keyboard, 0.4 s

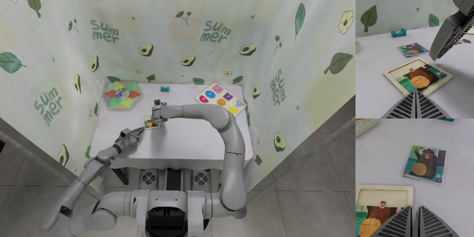R -129 1142 751, -9 86 49, 98 0 18, 10. L -234 1158 675, 47 42 78, 85 0 -52, 0. Camera 1177, -1 84 55, 100 1 0

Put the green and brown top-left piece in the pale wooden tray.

R> d80 f1 w41 e2
